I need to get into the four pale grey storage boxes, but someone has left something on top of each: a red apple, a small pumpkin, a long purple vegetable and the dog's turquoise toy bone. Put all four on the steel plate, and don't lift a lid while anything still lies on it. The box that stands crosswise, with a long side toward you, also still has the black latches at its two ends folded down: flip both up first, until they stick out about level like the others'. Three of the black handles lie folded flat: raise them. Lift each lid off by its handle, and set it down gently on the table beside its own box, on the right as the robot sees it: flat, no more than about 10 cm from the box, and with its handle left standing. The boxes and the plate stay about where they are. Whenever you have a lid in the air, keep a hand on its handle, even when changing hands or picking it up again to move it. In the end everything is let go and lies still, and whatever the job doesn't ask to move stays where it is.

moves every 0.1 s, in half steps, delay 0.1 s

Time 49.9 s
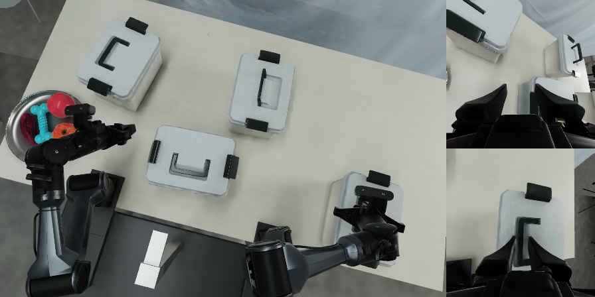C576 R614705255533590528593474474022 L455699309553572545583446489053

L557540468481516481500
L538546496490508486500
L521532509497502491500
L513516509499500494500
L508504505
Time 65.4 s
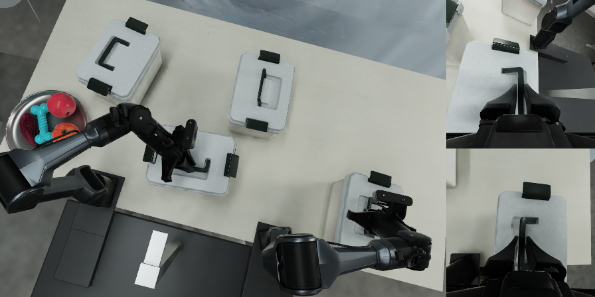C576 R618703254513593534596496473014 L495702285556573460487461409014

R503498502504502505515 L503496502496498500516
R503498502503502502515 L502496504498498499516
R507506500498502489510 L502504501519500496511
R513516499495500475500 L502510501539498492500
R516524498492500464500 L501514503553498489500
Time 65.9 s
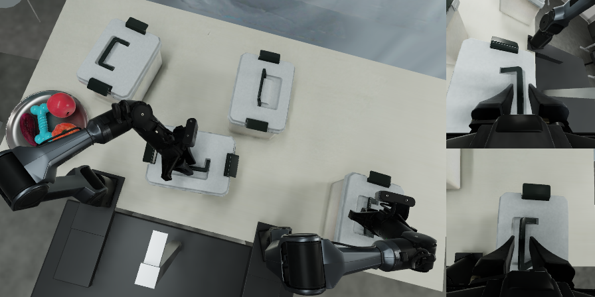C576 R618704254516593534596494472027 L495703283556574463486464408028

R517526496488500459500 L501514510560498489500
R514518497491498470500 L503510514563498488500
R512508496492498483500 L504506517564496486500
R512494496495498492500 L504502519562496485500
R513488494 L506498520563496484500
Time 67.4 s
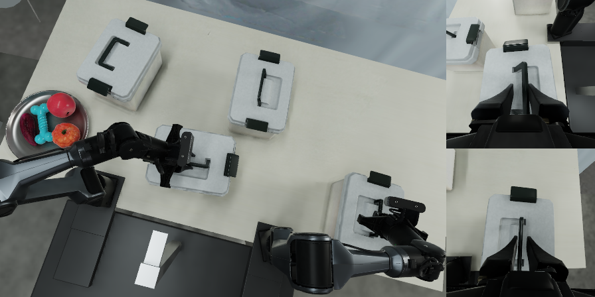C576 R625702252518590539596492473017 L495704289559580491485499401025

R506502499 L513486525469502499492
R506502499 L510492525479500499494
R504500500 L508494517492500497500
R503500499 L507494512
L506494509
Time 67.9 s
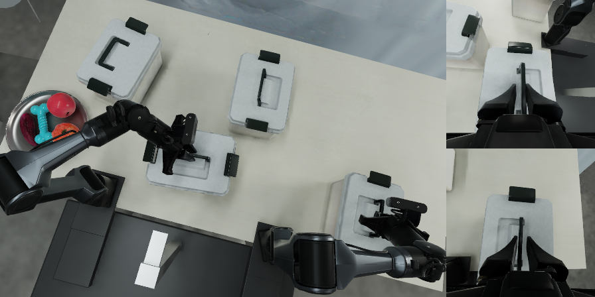C576 R625703252518590540596493474017 L496703293558579478486483403017

L506492509
L506492509
L506492509
L506494506
L502496504
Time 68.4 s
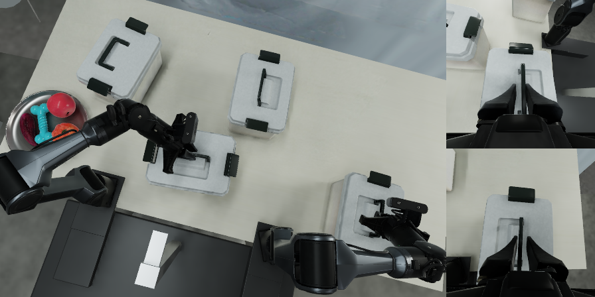C576 R626703252518590540596493473017 L496702293558578478486483402017

hold
hold
hold
R500500500500500500483 L502498501500500500483
R500500500500500500483 L502498501500500500483
R502500501500500500492 L500500500500500500493
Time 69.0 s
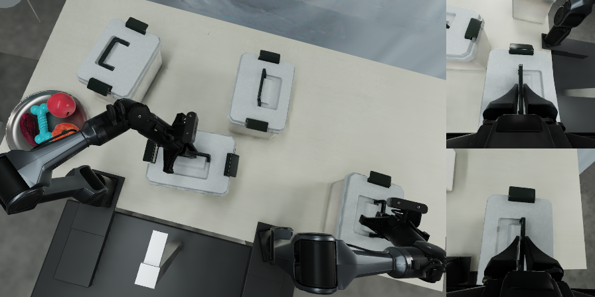C576 R626703252518590540596493473009 L497702294558578478485483402009

R502500501500500500492 L500500500500500500492
R500500500500500500492 L500500500500500500492
R500474500499504494492 L497472501
R498448499499506487492 L494446501
R500418500498510477492 L503426499
R503402499498512470492 L508422495
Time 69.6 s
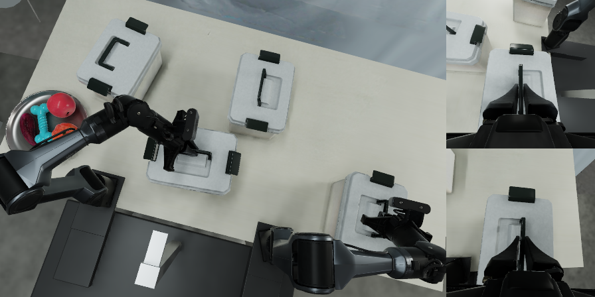C576 R626697252523589540595488471009 L498696295559577478486484402009

R535426494497510479492 L542448487
R565454492498506489492 L575478477
R606482487 L616502472
R634500484498504499492 L643508474
R651502481499508497492 L659502474
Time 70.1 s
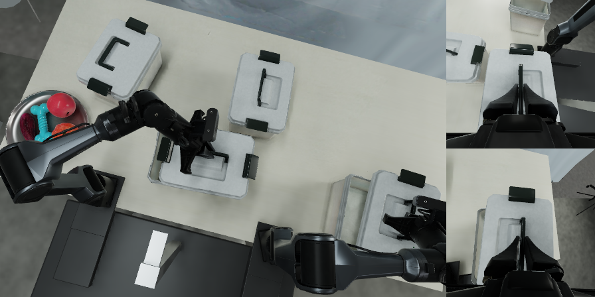C576 R642688251532587538593481467009 L515690290557578476484482403009

R657498478500510493492 L664498475
R651490476502516489492 L665492473
R641486477502518489492 L666488472
R615514481500514496492 L653510473
R592546483499508502492 L636536474
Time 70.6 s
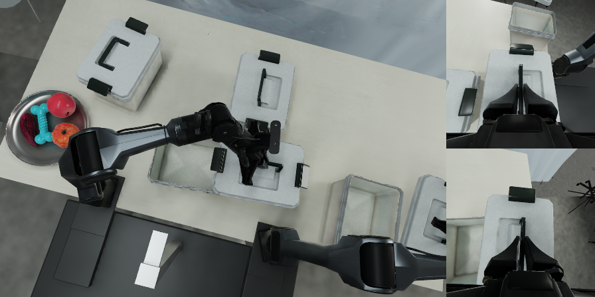C576 R673689247538585537589477460009 L551691284558578477485483403009

R547594490497494512492 L608580477
R516624494494482520492 L588608481
R500640496498476522492 L553634489
R494650498499476523492 L528646497503498495492
R493632500501484517492 L512626500504500493492
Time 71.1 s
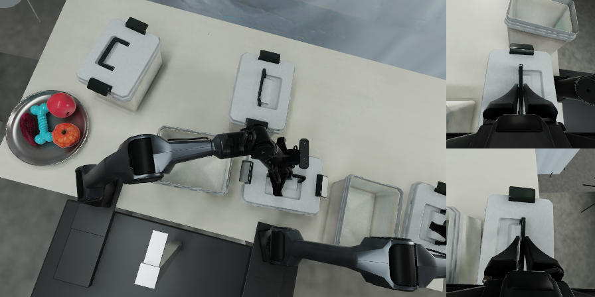C576 R679715246521590538595491469009 L566716281555580478486482402009

R496610502502490508492 L506606499503500492492
R501568503 L506564499503500492492
R503540502 L507532497503500492492
R503520499 L508510498502500494492
R503512499 L505504496
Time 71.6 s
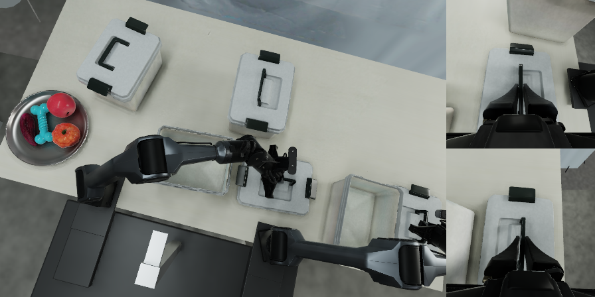C576 R678732246515590540596495474009 L566732281557579478486483402009

R500506500 L502502497
R498506499 L502502497
R498506499
R497504498
R497504498
R498504499
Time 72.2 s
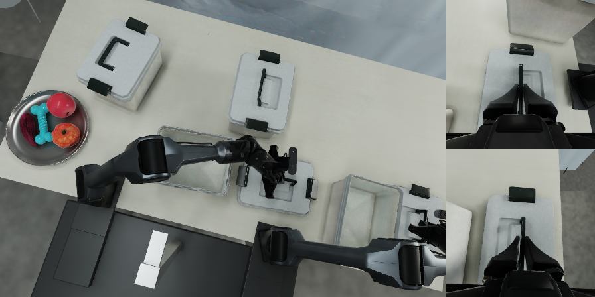C576 R678732246516590541596494474009 L566732281557579478486483402009

R498504499
R498504499
hold
hold
hold
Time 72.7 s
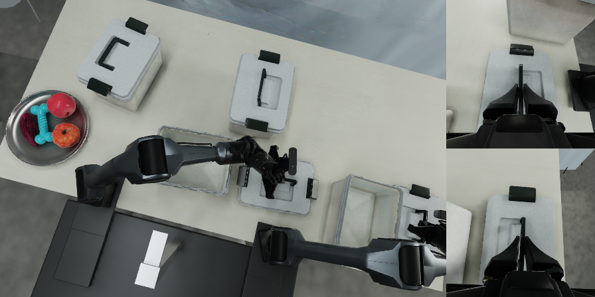C576 R678733246517590541596494473009 L566732280558579479486484402009

R498500499499500502526 L498502499500500500527
R498500499499500502526 L498502499500500500527
R499500502500500500517 L498500499499500502518
hold
L500496500
L500496500
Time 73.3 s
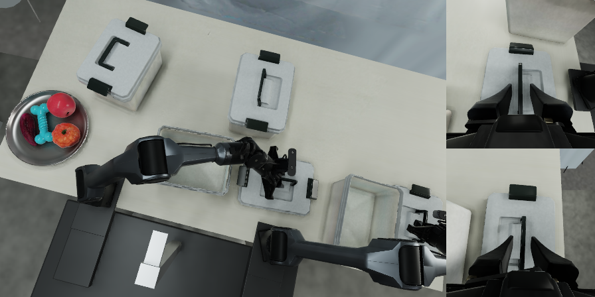C576 R678733246516590540596494473033 L566733280558579479486484402034

L500496500
R501470506 L498468499
R503444509499502497500 L498440499
R497424546497502498500 L483412515502494501500
R489410583492500497500 L467396533503490499500
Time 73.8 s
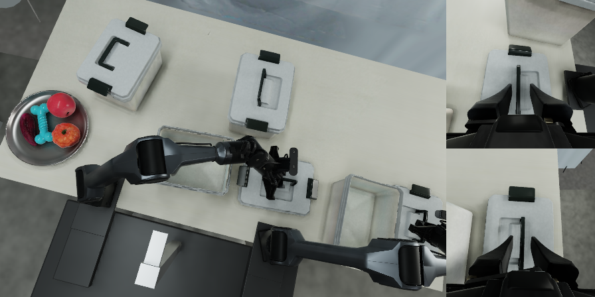C576 R678729247517590539596494471033 L566727280557579478487482402034

R472416625491498499500 L434400565502482501500
R460426643492496502500 L409410593501476506500
R448438647492498502500 L388432611499470509500
R441446643492498502500 L380444613499468509500
R433450637491498499500 L376454610499468509488
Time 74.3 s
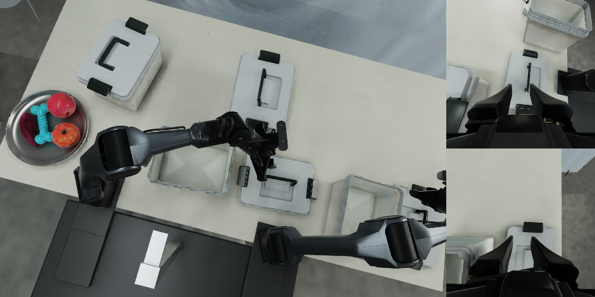C576 R670715276516593534596493474033 L549707297559580487504481402034

R425454635491498499500 L373460608501466510488
R416458629491498499500 L369466606500464512494
R410460625491498499500 L368470605500462512500
R403462621494500498500 L364474603498462511500
R400460618495500497500 L363478602498460511500
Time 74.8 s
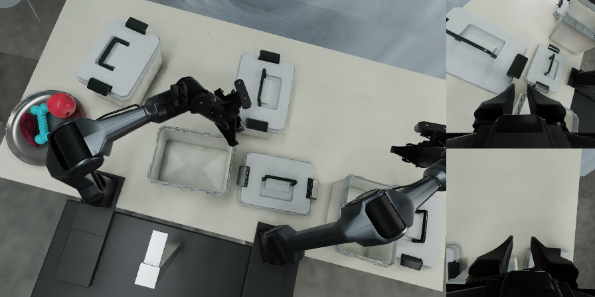C576 R652709304514595528597492478033 L524698319555583501530481407023

R394458612497500493500 L359484600497460512500
R388460606498500492500 L359488597497460512500
R383460600499500490500 L357492593497460512500
R378462593501500491500 L355494592497460512500
R374464585503500492500 L354498589497460512500
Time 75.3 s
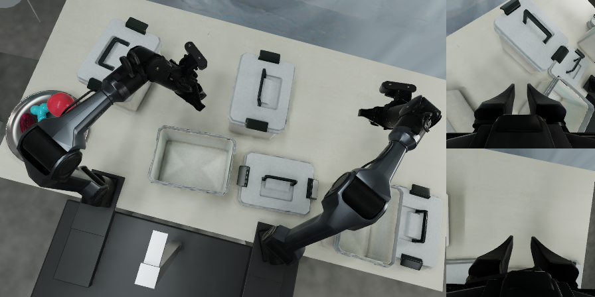C576 R628703327517595526597488480033 L496694341548587514558482420023

R368464579504500491500 L353500588499462513500
R363464571505500492500 L352500585500462512500
R361464565508500491500 L352500585500464512500
R357466555510500492500 L350506584500466512500
R355466551512500493500 L351514583500468512500
